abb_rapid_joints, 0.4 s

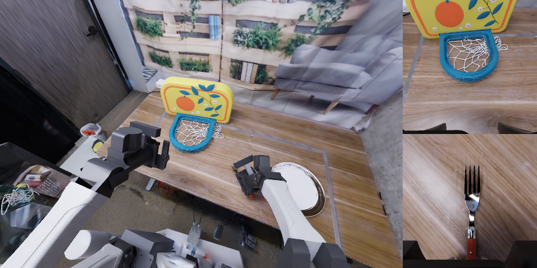R joints 14 119 86 -40 -11 -31, 410 -140 23, 24 25 -94, 72 -70 -1, 38. L joints 0 72 72 -41 1 -1, 340 246 240, 76 -2 -65, 0 -100 2, 74. Camera 150 1 750, 55 20 -81, 34 -94 0
T_ROB_R: MoveAbsJ [13.6,119.4,86.5,-39.9,-10.9,-30.5], vmax, fine, tool0;
T_ROB_R: g_MoveTo 38.3;
T_ROB_L: MoveAbsJ [-0.5,71.9,72.1,-40.9,0.9,-0.9], vmax, fine, tool0;
T_ROB_L: g_MoveTo 73.8;

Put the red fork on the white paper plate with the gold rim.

T_ROB_R: MoveAbsJ [13.7,122.3,84.9,-36.6,-10.3,-29.9], vmax, fine, tool0;
